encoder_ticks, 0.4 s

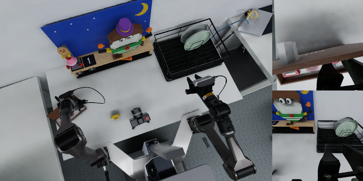R joints 0 29 -32 0 35 0, 217 -291 269, 88 1 -47, 2 -100 2, 35. L joints 12 104 -55 -1 35 4, 332 365 23, 17 3 -99, 14 -99 -1, 39. Camera 23 72 1080, 26 -8 -96, -32 -95 0
2049,2373,1685,2049,2446,2043,35,2183,3229,1426,2036,2447,2094,39

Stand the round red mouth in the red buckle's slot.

2049,2373,1685,2049,2446,2043,35,2183,3229,1426,2036,2445,2094,0
